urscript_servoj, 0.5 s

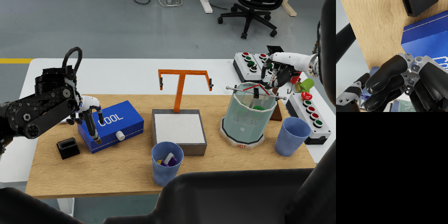R joints 114 -45 -39 92 -42 -8 -15, 509 -208 228, 11 64 -76, 99 -3 12, 32, tips -47 125 179, -51 180 196, -54 128 145, -73 134 134, -93 140 125. L joints -63 56 -22 -92 59 -31 34, 430 248 127, -18 -50 -85, 98 -4 -19, 75, tips 33 92 188, 34 196 197, 41 122 149, 63 127 142, 84 130 134. Camera -116 200 742, 70 -16 -70, -12 -99 10
servoj([1.9939, -0.7852, -0.6879, 1.5981, -0.7398, -0.1352, -0.2602]) # right
rq_move(167) # right
set_thumb([-0.047, 0.125, 0.179]) # right
set_index([-0.051, 0.180, 0.196]) # right
set_middle([-0.054, 0.128, 0.145]) # right
set_ring([-0.073, 0.134, 0.134]) # right
set_little([-0.093, 0.140, 0.125]) # right
servoj([-1.1057, 0.9822, -0.3905, -1.5999, 1.0353, -0.5452, 0.5961]) # left
rq_move(52) # left
set_thumb([0.033, 0.092, 0.188]) # left
set_index([0.034, 0.196, 0.197]) # left
set_middle([0.041, 0.122, 0.149]) # left
set_ring([0.063, 0.127, 0.142]) # left
set_little([0.084, 0.130, 0.134]) # left

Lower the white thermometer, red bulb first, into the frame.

servoj([2.0122, -0.6502, -0.8599, 1.2447, -1.3230, -0.1380, 0.1357]) # right
rq_move(137) # right
set_index([-0.051, 0.181, 0.196]) # right
rq_move(40) # left
set_thumb([0.033, 0.092, 0.189]) # left
